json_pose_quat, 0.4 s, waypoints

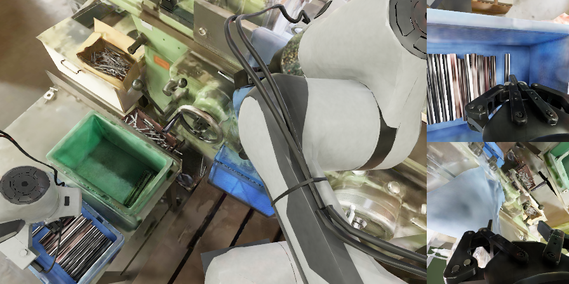R 350 -360 401, 48 2 -88, -1 100 2, 87. L 248 191 29, 5 30 -95, 75 61 23, 0. Camera 45 -143 848, 39 -18 -90, -21 -97 11
{"right": {"position": [0.350, -0.360, 0.401], "rotation": [0.247, -0.003, 0.969, 0.010], "gripper": 0.087}, "left": {"position": [0.248, 0.191, 0.029], "rotation": [0.041, -0.413, -0.897, -0.149], "gripper": 0.000}}

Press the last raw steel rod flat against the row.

{"right": {"gripper": 0.088}, "left": {"position": [0.261, 0.188, 0.020], "rotation": [0.049, -0.408, -0.900, -0.143]}}
